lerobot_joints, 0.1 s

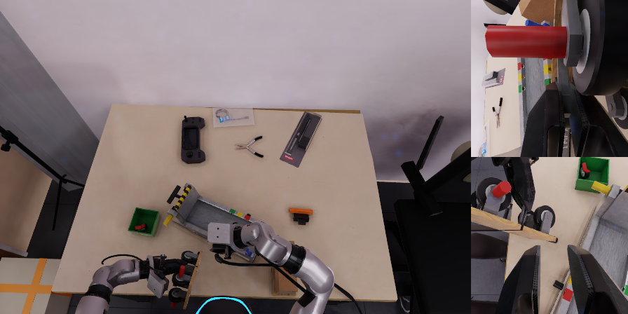R joints -111 -50 57 0 73 61 47, 251 52 254, -5 72 -69, 100 6 -1, 23. L joints -34 104 -50 -1 -19 -67 -19, 208 145 163, 22 -87 -44, -62 22 -75, 8. Camera 67 -24 1099, 48 3 -88, 5 -100 -1
{"right_j1.pos": -110.6, "right_j2.pos": -50.1, "right_j3.pos": 56.5, "right_j4.pos": -0.4, "right_j5.pos": 73.4, "right_j6.pos": 60.6, "right_j7.pos": 47.0, "right_grip.pos": 28, "left_j1.pos": -34.1, "left_j2.pos": 103.8, "left_j3.pos": -50.4, "left_j4.pos": -0.7, "left_j5.pos": -19.0, "left_j6.pos": -66.5, "left_j7.pos": -18.7, "left_grip.pos": 10}

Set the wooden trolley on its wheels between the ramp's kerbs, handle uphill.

{"right_j1.pos": -110.6, "right_j2.pos": -50.1, "right_j3.pos": 56.5, "right_j4.pos": -0.4, "right_j5.pos": 73.4, "right_j6.pos": 60.6, "right_j7.pos": 47.0, "right_grip.pos": 27, "left_j1.pos": -34.1, "left_j2.pos": 103.8, "left_j3.pos": -50.3, "left_j4.pos": -0.1, "left_j5.pos": -20.2, "left_j6.pos": -67.0, "left_j7.pos": -18.1, "left_grip.pos": 0}
